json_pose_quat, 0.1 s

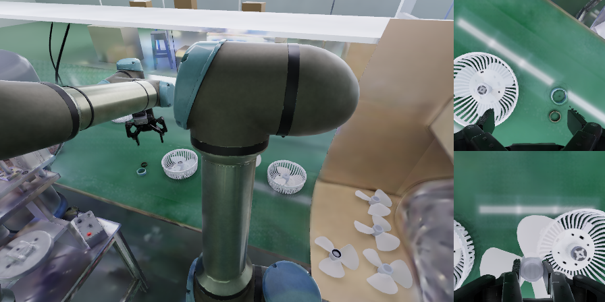R 549 -303 114, 0 0 -100, 53 85 0, 30. L 645 72 168, 0 -1 -100, -4 100 -1, 87. Camera -135 -69 700, 77 -17 -62, -22 -97 0
{"right": {"position": [0.549, -0.303, 0.114], "rotation": [0.001, 0.274, 0.962, 0.000], "gripper": 0.030}, "left": {"position": [0.645, 0.072, 0.168], "rotation": [0.002, 0.021, -1.000, 0.003], "gripper": 0.087}}

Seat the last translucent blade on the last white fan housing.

{"right": {"position": [0.586, -0.246, 0.113], "rotation": [0.000, 0.274, 0.962, 0.001], "gripper": 0.000}, "left": {"rotation": [0.002, 0.021, -1.000, 0.004]}}
